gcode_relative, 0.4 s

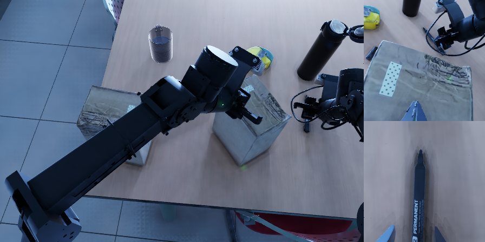R 556 -328 39, 43 7 -90, -5 -99 -10, 35. L 443 -88 241, 49 -61 -62, -65 -73 20, 0. Camera 100 9 758, 46 6 -89, 15 -99 1

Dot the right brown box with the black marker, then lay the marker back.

T1 G91 G1 X6.5 Y-1.3 Z-20.0 A0.1 B-0.3 C-0.2 S35.0
